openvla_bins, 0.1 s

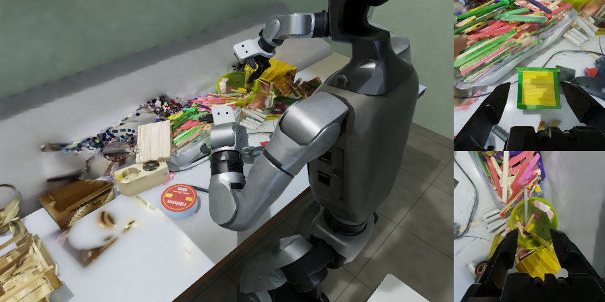R 53 -223 948, -48 51 71, -46 -84 29, 49. L -14 -11 837, -16 9 98, 98 -14 17, 81. Camera 608, 0 -75 -67

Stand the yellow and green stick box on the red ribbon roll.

128 128 128 128 128 128 154 128 127 128 128 128 128 254
